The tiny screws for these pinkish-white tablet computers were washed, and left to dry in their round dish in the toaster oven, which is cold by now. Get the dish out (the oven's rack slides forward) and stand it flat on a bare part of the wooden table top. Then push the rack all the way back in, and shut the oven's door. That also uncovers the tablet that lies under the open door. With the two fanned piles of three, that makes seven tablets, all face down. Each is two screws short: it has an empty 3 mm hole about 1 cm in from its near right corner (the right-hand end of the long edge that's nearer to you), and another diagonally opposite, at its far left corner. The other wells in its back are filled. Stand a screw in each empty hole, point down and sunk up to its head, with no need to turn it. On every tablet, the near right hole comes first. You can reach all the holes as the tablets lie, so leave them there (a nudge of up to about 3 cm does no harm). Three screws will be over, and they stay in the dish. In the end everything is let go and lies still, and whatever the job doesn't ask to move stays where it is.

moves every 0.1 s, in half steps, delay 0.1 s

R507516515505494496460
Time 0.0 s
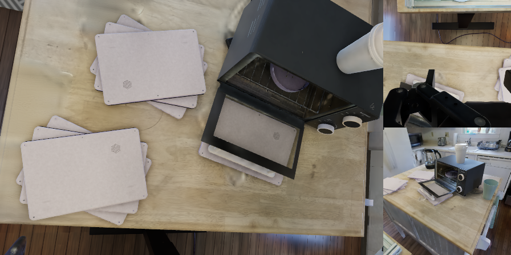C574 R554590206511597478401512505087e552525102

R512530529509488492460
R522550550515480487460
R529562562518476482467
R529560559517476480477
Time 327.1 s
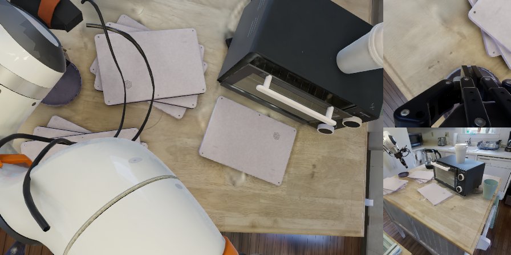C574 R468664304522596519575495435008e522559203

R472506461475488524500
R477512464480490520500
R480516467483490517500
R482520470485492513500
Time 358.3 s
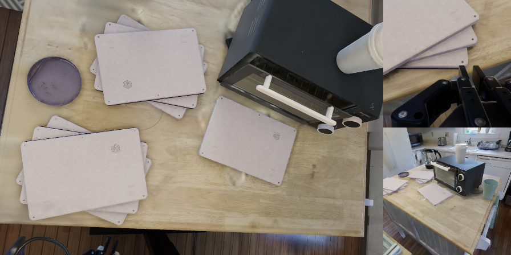C574 R499670200529572563591500457014e535519145

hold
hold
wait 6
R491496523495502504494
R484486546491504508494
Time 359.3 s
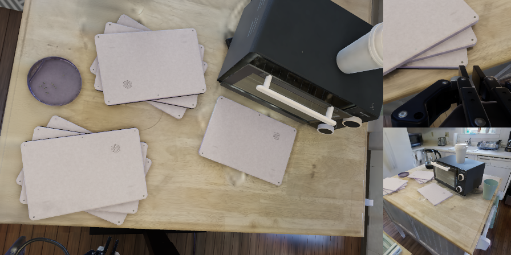C574 R499669200529572563591501458013e536519145

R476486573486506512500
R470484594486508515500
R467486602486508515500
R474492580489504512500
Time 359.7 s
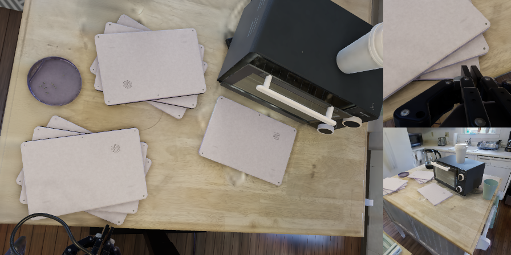C574 R496668209527577557589503454008e537519147

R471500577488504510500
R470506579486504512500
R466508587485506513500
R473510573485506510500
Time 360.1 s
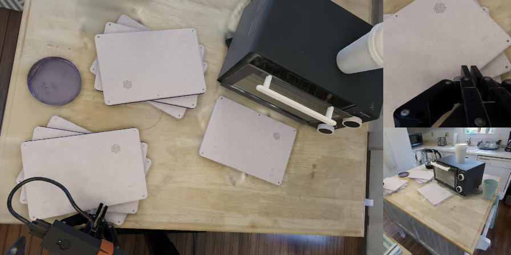C574 R493666221524582552587506451008e538519151

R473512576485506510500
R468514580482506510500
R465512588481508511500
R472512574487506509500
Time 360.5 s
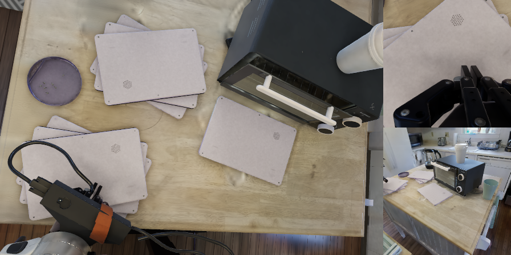C574 R489665232520587545584508447008e537521158

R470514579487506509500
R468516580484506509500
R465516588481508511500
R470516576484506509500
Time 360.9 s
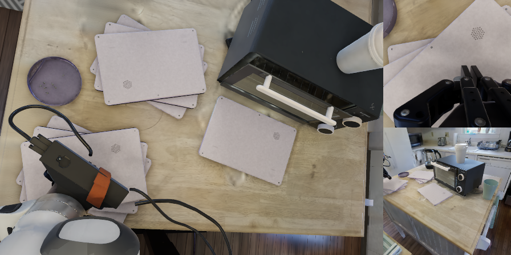C574 R486664243517591538581508442008e536523164

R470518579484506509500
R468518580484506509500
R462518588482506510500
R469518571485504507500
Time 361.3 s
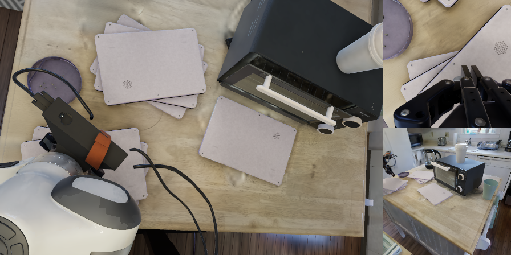C574 R482664255513595530578509438008e535526172

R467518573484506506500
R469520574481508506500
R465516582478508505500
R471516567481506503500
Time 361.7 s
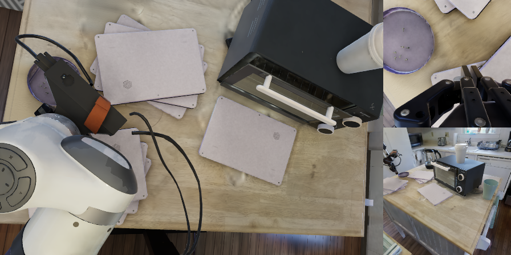C574 R479664266507597524575510435008e534531179

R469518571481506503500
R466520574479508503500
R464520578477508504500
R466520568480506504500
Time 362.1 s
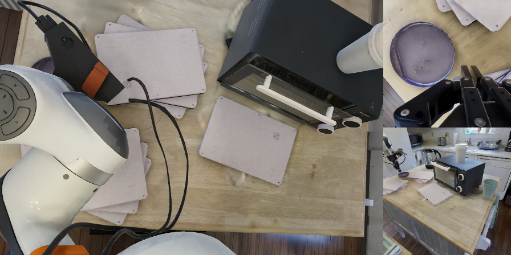C574 R475663278504599517572508431008e534536187

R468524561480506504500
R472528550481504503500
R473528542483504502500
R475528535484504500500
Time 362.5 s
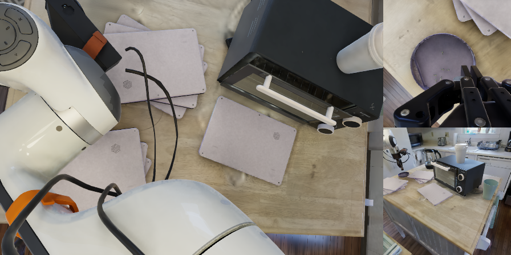C574 R472663287501599510569507428008e534543195

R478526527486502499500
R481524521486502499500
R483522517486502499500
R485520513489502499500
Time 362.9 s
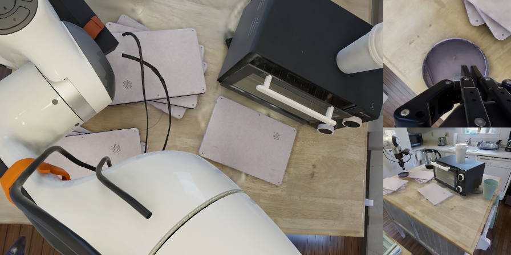C574 R470665293500600507568505427008e533549200

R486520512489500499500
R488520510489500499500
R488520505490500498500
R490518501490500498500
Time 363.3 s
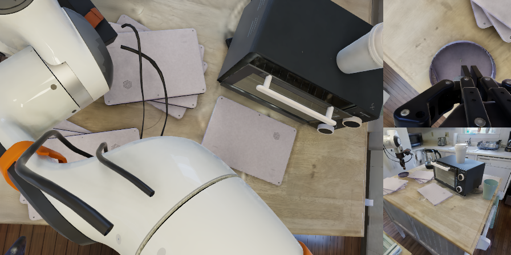C574 R469665296499600505567504426008e532552202

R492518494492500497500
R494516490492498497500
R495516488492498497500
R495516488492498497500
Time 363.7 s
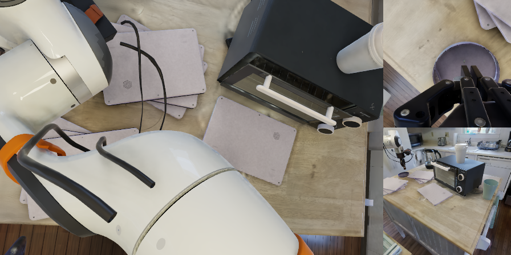C574 R469665297498600504567504426008e532553203

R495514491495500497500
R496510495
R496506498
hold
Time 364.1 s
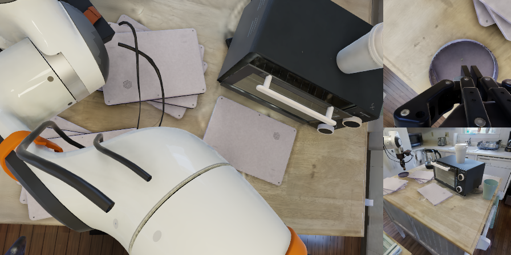C574 R468667295499600501567501426008e531555204

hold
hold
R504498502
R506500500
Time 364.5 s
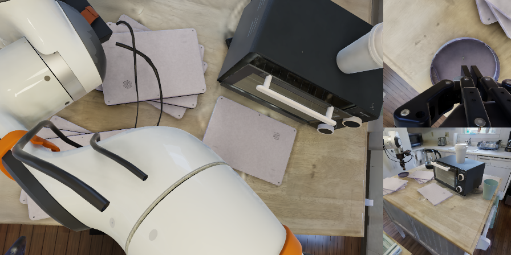C574 R468667295499600501567501426008e531555204

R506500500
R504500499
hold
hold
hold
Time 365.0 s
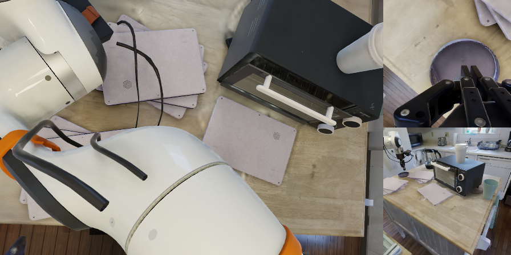C574 R468668296500600501567501426008e531555204

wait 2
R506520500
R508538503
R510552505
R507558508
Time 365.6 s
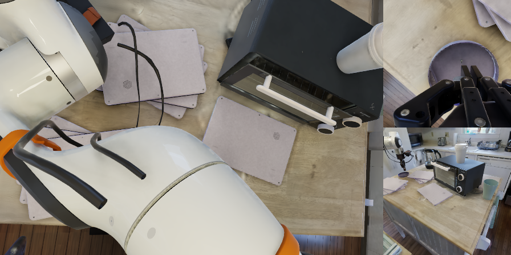C574 R469669295501600500566500425008e531556204

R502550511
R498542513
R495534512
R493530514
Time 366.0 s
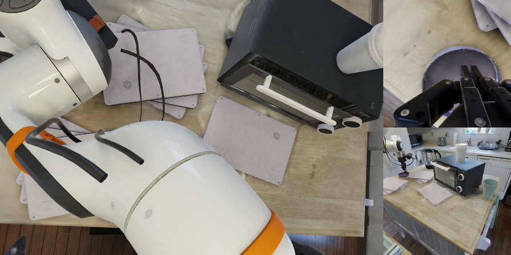C574 R470676295501600499566499425008e531559206

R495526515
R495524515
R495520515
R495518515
